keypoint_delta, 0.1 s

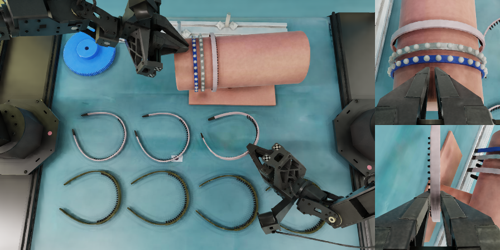R 138 601 100, -61 48 63, -36 -87 33, 8. L -20 479 302, 84 53 5, 5 1 -100, 0. Camera 690, -2 96 26, 100 2 0

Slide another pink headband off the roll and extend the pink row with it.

R492513499495494501501507496 L499509500496505497496506497
